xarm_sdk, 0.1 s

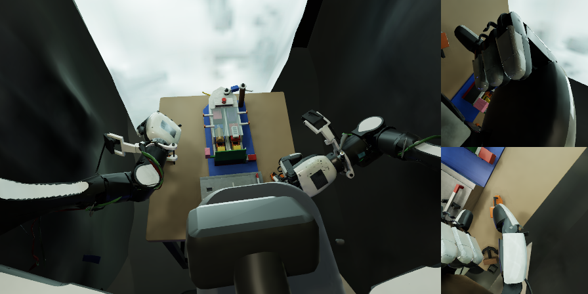R 337 -145 80, 6 19 -98, 67 -73 -10, 31, tips 43 102 66, 46 45 72, 22 75 5, 35 74 -9, 46 75 -28. L 428 211 76, 8 -2 -100, 93 -35 8, 31, tips 39 -102 72, 39 -45 74, 22 -73 14, 35 -74 -2, 50 -73 -16. Camera 22 43 765, 51 -3 -86, -4 -100 1
right.set_servo_cartesian([337.2, -144.7, 79.9, -174.1, -10.0, 41.7])
right.set_gripper_position(284)
right.move_thumb(43.1, 101.6, 66.2)
right.move_index(45.7, 44.6, 72.2)
right.move_middle(21.7, 74.5, 5.1)
right.move_ring(34.9, 74.4, -8.9)
right.move_little(46.2, 74.7, -28.1)
left.set_servo_cartesian([427.7, 211.2, 75.9, 175.5, -0.3, 69.5])
left.set_gripper_position(277)
left.move_thumb(39.0, -101.6, 72.4)
left.move_index(39.1, -45.3, 74.3)
left.move_middle(21.9, -73.2, 13.7)
left.move_ring(35.5, -73.9, -1.9)
left.move_little(50.5, -73.2, -16.1)

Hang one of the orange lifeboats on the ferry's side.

right.set_servo_cartesian([344.2, -152.9, 77.1, -176.0, -9.9, 40.5])
right.set_gripper_position(333)
right.move_thumb(43.2, 101.0, 66.0)
right.move_index(45.7, 45.5, 72.0)
left.set_servo_cartesian([427.7, 211.1, 75.9, 175.5, -0.4, 69.5])
left.set_gripper_position(334)
left.move_index(39.1, -45.8, 74.1)
